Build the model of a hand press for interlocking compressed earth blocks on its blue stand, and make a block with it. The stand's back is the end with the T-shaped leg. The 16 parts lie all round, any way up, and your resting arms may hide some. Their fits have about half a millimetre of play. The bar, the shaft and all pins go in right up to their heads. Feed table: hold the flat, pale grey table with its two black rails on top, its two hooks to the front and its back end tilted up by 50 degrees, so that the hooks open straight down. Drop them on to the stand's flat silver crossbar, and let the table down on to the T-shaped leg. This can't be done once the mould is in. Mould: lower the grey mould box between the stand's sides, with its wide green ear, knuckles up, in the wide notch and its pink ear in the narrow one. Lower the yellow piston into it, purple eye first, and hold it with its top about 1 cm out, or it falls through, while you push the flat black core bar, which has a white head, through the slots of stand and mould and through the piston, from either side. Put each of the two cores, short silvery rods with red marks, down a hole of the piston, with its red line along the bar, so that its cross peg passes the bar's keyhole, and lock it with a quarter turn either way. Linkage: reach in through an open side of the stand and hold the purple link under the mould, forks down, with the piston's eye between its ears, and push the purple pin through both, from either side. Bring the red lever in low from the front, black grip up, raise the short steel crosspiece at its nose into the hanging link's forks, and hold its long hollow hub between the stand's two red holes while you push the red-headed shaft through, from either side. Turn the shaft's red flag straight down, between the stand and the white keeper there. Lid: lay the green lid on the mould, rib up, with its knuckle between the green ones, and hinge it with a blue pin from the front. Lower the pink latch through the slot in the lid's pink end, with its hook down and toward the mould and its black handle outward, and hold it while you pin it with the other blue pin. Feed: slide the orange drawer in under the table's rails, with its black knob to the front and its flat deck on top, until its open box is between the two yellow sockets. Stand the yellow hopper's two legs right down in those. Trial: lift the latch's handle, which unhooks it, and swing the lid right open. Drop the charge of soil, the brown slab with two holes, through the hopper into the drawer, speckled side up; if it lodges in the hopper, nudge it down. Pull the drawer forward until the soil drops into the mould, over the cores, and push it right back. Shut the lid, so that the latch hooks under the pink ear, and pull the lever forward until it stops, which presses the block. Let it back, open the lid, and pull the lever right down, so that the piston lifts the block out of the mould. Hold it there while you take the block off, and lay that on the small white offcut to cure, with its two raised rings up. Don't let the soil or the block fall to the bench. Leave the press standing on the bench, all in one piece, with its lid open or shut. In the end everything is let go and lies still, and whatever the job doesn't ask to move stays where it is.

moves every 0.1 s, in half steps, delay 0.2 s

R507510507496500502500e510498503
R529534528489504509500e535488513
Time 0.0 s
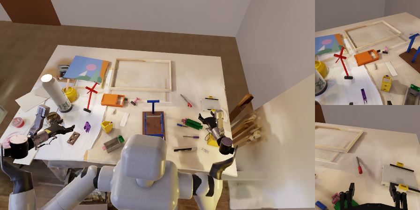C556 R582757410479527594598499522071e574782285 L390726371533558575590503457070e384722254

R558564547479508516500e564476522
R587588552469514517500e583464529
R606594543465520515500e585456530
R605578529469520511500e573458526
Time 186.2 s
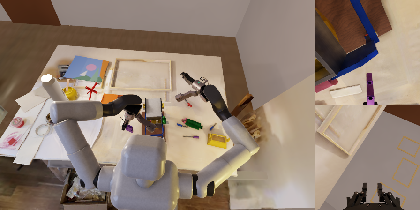C556 R548729461459538583452413516021e610714335 L459764391477597512458501409014e412666349

R611652371430534528500e540528414
R596644343426532529500e538520406
R574624321424528529500e531508405
R551598309426522529500e526496407
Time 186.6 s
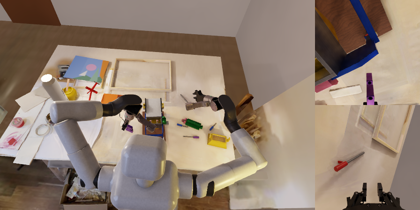C556 R570758439466567567479426563021e617720320 L459764391477597512458501409014e412666349

R531568310432516526500e518488414
R516540326438512522500e513480426
R505520353447508519500e507478441
R498504390463506513500e504480455
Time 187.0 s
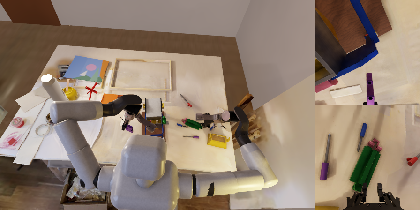C556 R578776401458585532501466594021e622719303 L459764391477597512458501409014e412666349

R500500434479504508500e501488472
R500498474492500503500e501496488
R499500494
hold
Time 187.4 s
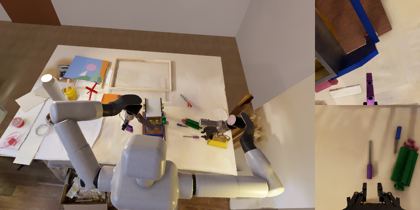C556 R578777382451586513507488599021e623716295 L459764391477597512458501409014e412666349

hold
hold
hold
R496506500500502500511
R494512503500502500511
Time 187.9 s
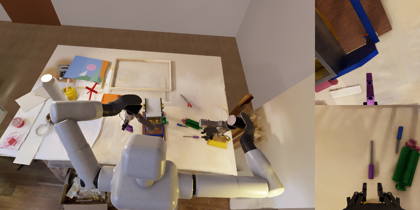C556 R578777382451586513506489599021e623716295 L459764391477597512458501409014e412666349

R486524501498502498508
R480534502
R474538502500502500500
R478538502
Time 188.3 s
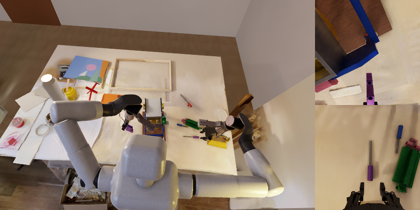C556 R576780383452587514508489599032e623716295 L459764391477597512458501409014e412666349

R482534500498500500491
R484528499498500500491
R488518501500500500488
R492512501500500500493
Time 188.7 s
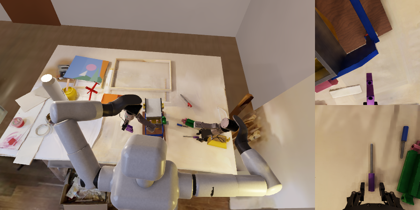C556 R572787383453587514509489599027e623718297 L459764391477597512458501409014e412666349

R496506500
R498504500
R500502500498500500487
R500502500498500500487
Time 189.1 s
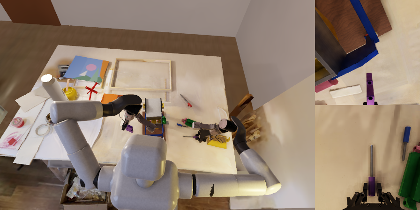C556 R571789383453587514509489599018e623719298 L459764391477597512458501409014e412666349

R500502500500500500492
R500502500500500500493
R500500500500500500493
R502500500500500500493
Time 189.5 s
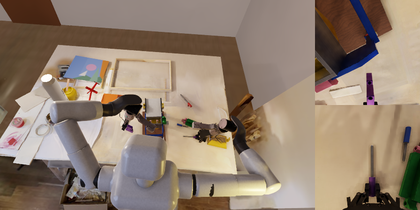C556 R571789383452587514509489599013e623719298 L459764391477597512458501409014e412666349

R502498500
R502494500
R500480500
R500468502
R500452504
R500444502
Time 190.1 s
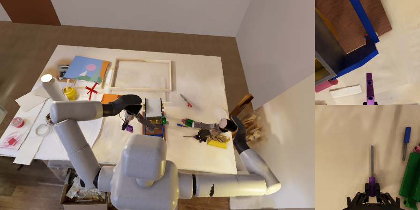C556 R571787383453587513509490599013e623719298 L459764391477597512458501409014e412666349

R500452504
R500464504
R500480502
R500490502
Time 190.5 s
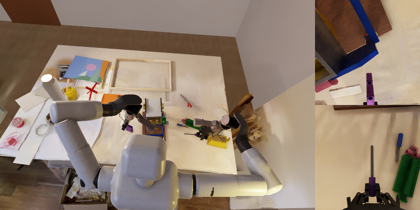C556 R571778383453587513509490599013e623717297 L459764391477597512458501409014e412666349

R500496502
hold
hold
hold
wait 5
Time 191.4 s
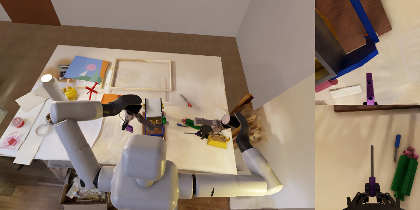C556 R571776383453587514509489599012e623717297 L459764391477597512458501409014e412666349

R496498500504500500490 L502502500498498496490
R492496503508500499490 L502502500497498492490
R484492503518498498490 L504502502496496482490
R478490504526496500490 L506502503496494474490
R476488500528496499490 L506504501493492470490
R476492498526496500490 L508504501493492470490
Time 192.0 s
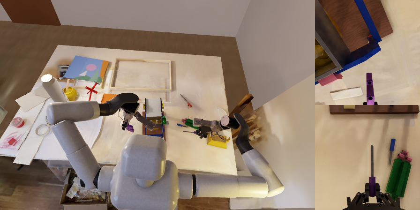C556 R569774385453585523508479597012e623715294 L460764391485598509460503408014e408668348

R480496496520496500490 L506504501496494476490
R480496498520496500490 L504504502496494476490
R478494500526498500490 L506506501493494472490
R482496498520498498490 L504506502494494478490
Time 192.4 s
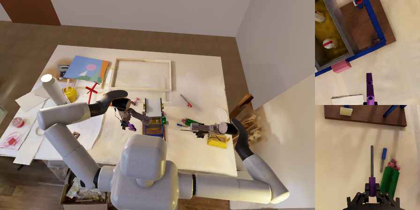C556 R564772387452579537506461592012e623710287 L461765392504600506466507406014e397674345

R480500496520496498490 L504506504496494478490
R476496502528496499490 L508506503495494472490e455552486
R480500496520496500490 L504506502496494478490e461548490
R480502496518496500490 L504508502494494476490
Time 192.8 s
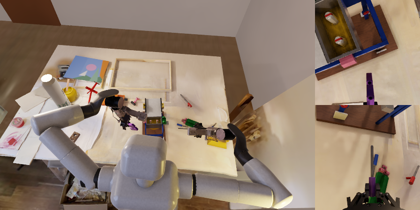C556 R560769388451571551505444583012e622707283 L463765393520598503470509405014e390680343

R474498502526498500490 L508510503493494472490
R478502496518498500490 L502510504496494478490
R477506494520496500490 L504510504496494478490
R476502502528496499490 L508512503493492472490
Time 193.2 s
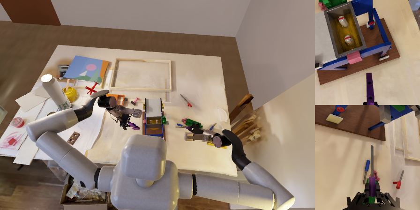C556 R556768389450562561503431572012e622704280 L464767393537593501476510403014e383689340

R477508494516496503490 L502512502494494478490
R478508496518496502490 L502514502496494478490e479538486
R474506502528496499490 L506516503495492472490
R476510496518496500490 L502516502494494478490
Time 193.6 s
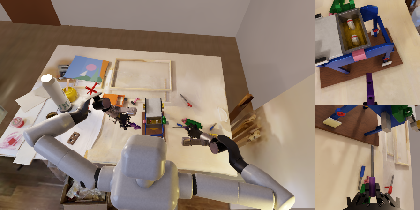C556 R552767390449550570502420559012e621704280 L465768394551586500481511402014e378695337

R476512496516498503490 L502516502494494478490
R472510503526498502490 L506518503493492472490
R476514496518496502490 L500518504494494480490
R478516496516496503490 L500520502494494480490
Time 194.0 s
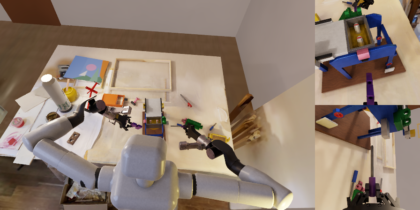C556 R548767392448537577501410544012e622706282 L467770395566575500487511401014e375701334

R480512502522498500490 L504520502494494476490
R478514500520498500490 L500524500494494478490
R480514500518498500490 L500522500494494480490
R480514500516498501490 L502520502494494480490
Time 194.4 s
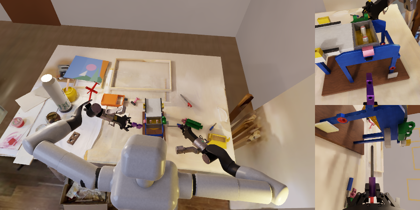C556 R543768392446524581500404528012e623711287 L467773395577564500493509401014e374705333

R480516500514496501490 L502522502494494482490
R484514499514496501490 L502520500495496486490
R488512499512498501490 L502518498495496486490
R488512499510500501490 L502518500497496486490
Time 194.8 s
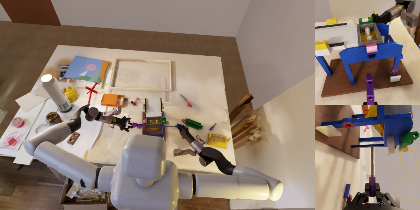C556 R540770393445513582500401516012e623717292 L468776396585553502498507400014e374709333

R488510499510500501490 L502518500497498488490
R490510497508498501490 L504516500495498488490
R492508497508498499490 L504514498495498490490
R492508499506498499490 L504514498497498492490
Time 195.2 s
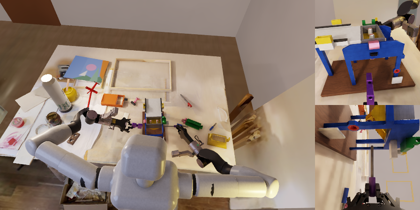C556 R538771394444506583501400507012e623721295 L468778397590544503501505400014e374711334

R494508499 L504512498497498492490
R496506498502500500490 L504512498497498492490e502518504
R496504496 L502512498497500492490
R496504496502498502490 L502510500497500492490
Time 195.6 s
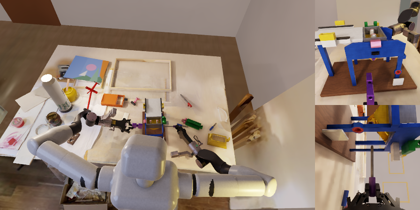C556 R537771394444502583500400503012e623724297 L469780397592539504503504400014e375713335

R496504496 L502510500497498492490
R496506496502500500490 L506508499499498492490
R496506496 L504508500499498492490
R498506496502498500490 L504508500497500494490
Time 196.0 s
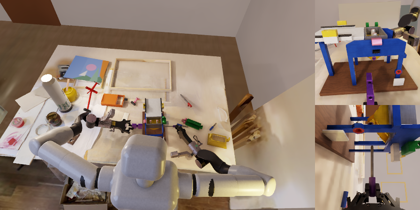C556 R536771394444500583501400501012e622725297 L469782397594534505504502400014e375715336

R498504496 L504508500497500494490
R498504496 L506508499497498492490
R498504496 L504508498497498492490
R498504496 L504506498
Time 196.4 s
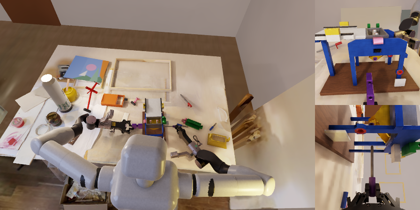C556 R536772394443499582500400499012e622726298 L469783397596529505505501400014e376716337

R498504496 L504504498
R498502496
R498504496
R500502496
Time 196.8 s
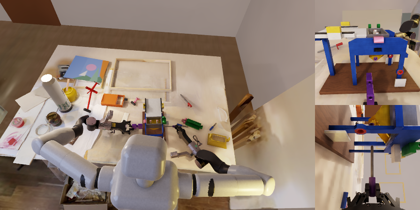C556 R536772394443499582500400499012e622726298 L469784397596527506506500400014e376717338

R500502496
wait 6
L506500501
L512500501
L522500500
L530500499
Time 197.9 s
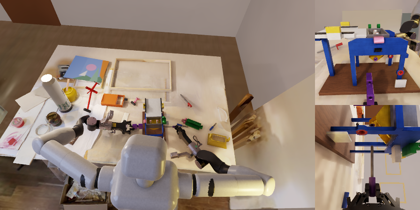C556 R536772394443500582500400500012e622726298 L470784397596526506506500400014e376718339

L532502497
L520502496
L522502496
L526502498
